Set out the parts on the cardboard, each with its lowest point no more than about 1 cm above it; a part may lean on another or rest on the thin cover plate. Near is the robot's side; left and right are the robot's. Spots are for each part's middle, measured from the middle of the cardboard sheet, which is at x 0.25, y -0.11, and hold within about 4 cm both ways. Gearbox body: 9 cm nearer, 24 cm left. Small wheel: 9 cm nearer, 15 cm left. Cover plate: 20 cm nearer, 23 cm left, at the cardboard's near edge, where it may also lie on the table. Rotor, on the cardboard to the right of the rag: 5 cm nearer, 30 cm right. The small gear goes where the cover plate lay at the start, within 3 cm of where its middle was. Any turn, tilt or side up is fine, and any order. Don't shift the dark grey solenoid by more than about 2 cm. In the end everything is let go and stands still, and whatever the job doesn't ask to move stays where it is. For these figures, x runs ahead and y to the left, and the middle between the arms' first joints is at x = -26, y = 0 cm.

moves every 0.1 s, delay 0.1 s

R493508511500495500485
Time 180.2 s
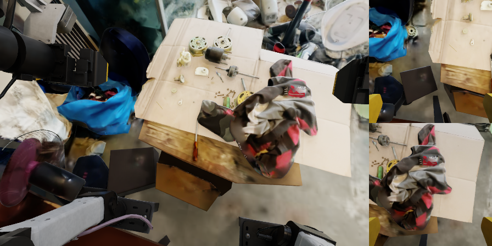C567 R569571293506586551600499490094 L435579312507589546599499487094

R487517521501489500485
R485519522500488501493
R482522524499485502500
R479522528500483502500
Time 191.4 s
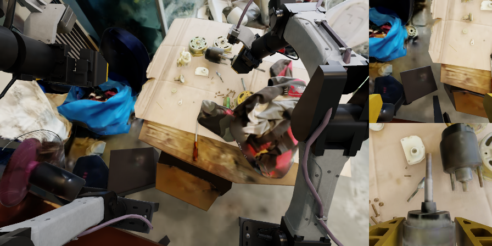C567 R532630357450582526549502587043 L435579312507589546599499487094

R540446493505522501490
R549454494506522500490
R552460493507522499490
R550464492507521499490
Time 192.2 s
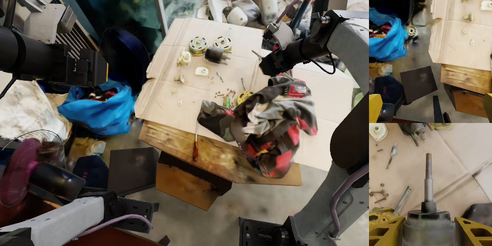C567 R557626349464583542579503562043 L435579312507589546599499487094

R551468490507521499490
R550468491507520498490
R550469491507520498490
R550469490508521497490
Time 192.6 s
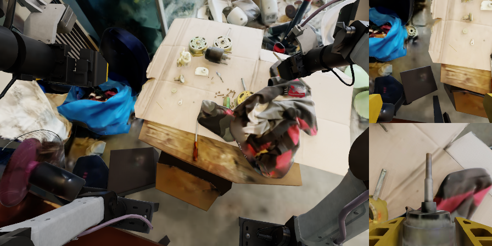C567 R569627345471584547588503548043 L435579312507589546599499487094

R550469490508521497490
R551468489507521497490
R552468490507521497490
R551469490508520496490
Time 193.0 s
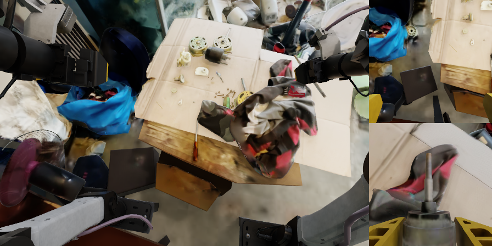C567 R584628340482584552596503528043 L435579312507589546599499487094

R549477490507520496490
R547484491505519497490
R545490491504519498490
R544498494504520497490
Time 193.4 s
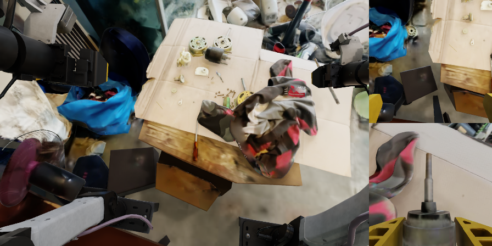C567 R596629337492583555599502511043 L435579312507589546599499487094

R541510495503521498490
R538518494501521499490
R531523496500520500490
R525521497500518499490
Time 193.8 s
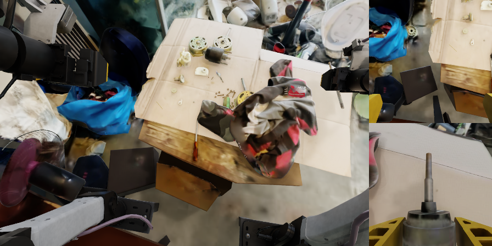C567 R604636337501582557600501496043 L435579312507589546599499487094

R520515500501516498490
R518508501501514498490
R517504502502512498490
R515497501502509497490
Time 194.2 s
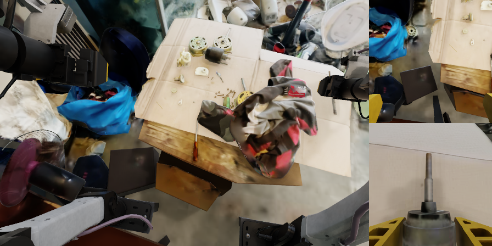C567 R608645336508583555599502483043 L435579312507589546599499487094

R513496501502508497490
R513496502502506497490
R513497503503506497490
R512499503502506497490
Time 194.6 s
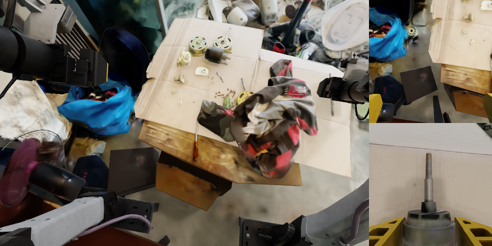C567 R609647336510583554598501480043 L435579312507589546599499487094

R512498503502506497490
R512497503502505497490
R511497502501505497490
R510497501501504497490
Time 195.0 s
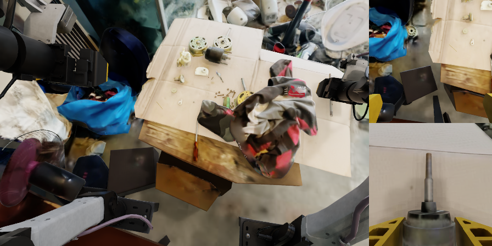C567 R609648337511583555598502478043 L435579312507589546599499487094

R510497501501504497490
R510497501501504497490
R510497500500504498490
R509497500500504498490
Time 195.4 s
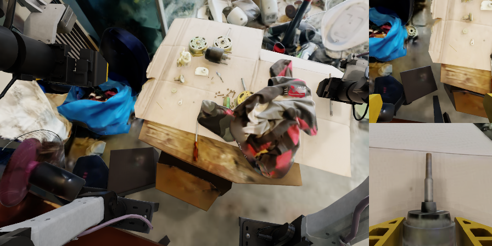C567 R609648337511583555597502478043 L435579312507589546599499487094

R509497500500504498490
R510497500500504498490
R510497500500504498490
R509497500500504497490
R509497500500504498490
R510497500500504498490
R509497500500504498490
R510497500500504497490
R510497500500504497490
R509497500500504498490
R509497500500504498490
R509497500500504497490
R509497500500504497490
R510497500500504498490
R509497500500504498490
R510497500500504497490
R510497500500504497490
R509497500500504497490
R510497500500504497490
R509497500500504498516 L508509508500506500460
R509497500500504498516 L517519516499513501460
R509497500500504497511 L520522517499515501471
R509497500500504497500 L524526518497518501489
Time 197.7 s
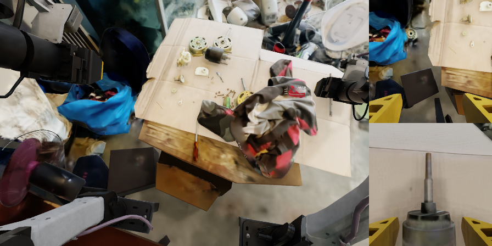C567 R609648337511583555597502478057 L438583316509589545598500480050

R509497500500504497500 L526526520498520500495
R509497500500503498500 L525524518499519500500
R511484503502503497500 L526526517498521500500
R512471507505503496500 L528526518499523500500
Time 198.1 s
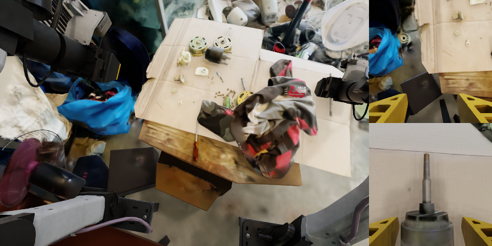C567 R610648337512582555597501477057 L443591322515590542593501464045

R513465508506503495500 L526524517499521500500
R513450509506503495500 L527524517498521500500
R513436508506503494500 L528521519500522500500
R514428510508503493500 L527519519501521499500
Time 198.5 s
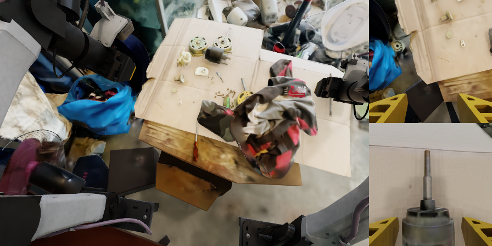C567 R609646336511584553597502477057 L450599330521591537585502447045

R513422508509503493500 L528518520501522499500
R509424503508503494500 L530517522502523499500
R507432500507503494500 L529513523502522499500
R503445492505502495500 L530512525503522499500
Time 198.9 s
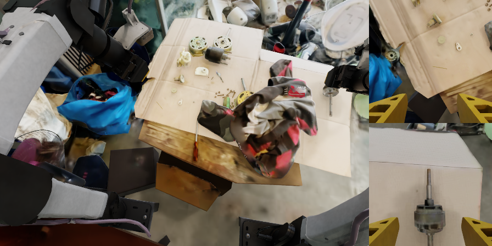C567 R610631336513583555597501476057 L457608336526592529573501431045

R497458483503502497500 L531512527504523498500
R496468481502502498500 L529511524504521498500
R496474480501502498500 L529514523503522498500
R496479481 L531515525503523498500
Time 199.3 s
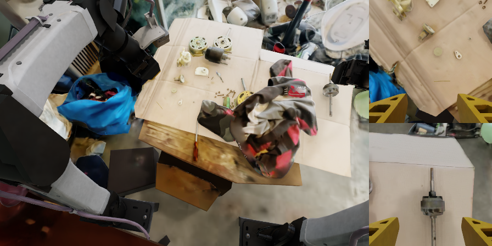C567 R607624332513583555597501476057 L463615343531592523558501419045

R497481484 L529512523504522498500
R500481489502502498500 L530516522503522498500
R503482492502502497500 L530518523503523498500
R504484494502502498500 L528516520502521498500
